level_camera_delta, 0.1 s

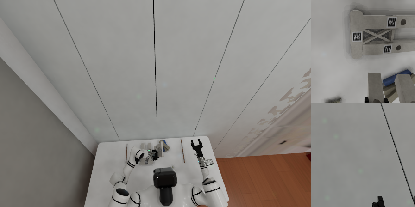R 327 1150 559, -19 -28 94, 95 21 25, 62. L -12 1218 460, 44 86 25, -5 -26 96, 30. Camera 1355, -2 75 66, 100 2 0

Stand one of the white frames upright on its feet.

L507509493492487487470
